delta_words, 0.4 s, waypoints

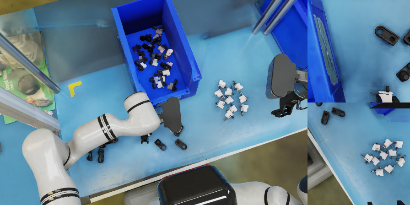R 357 716 199, 0 100 0, 23 0 97, 47. L -31 879 142, 0 100 1, 7 1 -100, 21. Camera 908, 0 96 27, 100 0 0

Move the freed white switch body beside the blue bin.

R right 0 tipaway 0 close 1 L right 1 down 1 tipaway 0 open 11
